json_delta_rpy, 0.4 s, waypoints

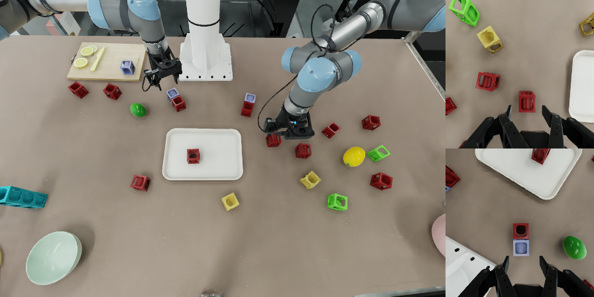R 227 -160 84, 0 -1 -100, 49 -87 1, 72. L 467 275 72, 0 1 -100, 3 -100 -1, 72. Camera 804 10 700, -41 7 -91, 5 100 5

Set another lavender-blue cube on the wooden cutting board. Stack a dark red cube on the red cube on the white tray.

{"right": {"position": {"x": 5.8, "y": 11.5, "z": -54.4}, "rotation": {"roll": 0.2, "pitch": 0.1, "yaw": 0.0}}, "left": {"position": {"x": -1.3, "y": -3.1, "z": -42.9}, "rotation": {"roll": 0.1, "pitch": 0.0, "yaw": 0.0}}}
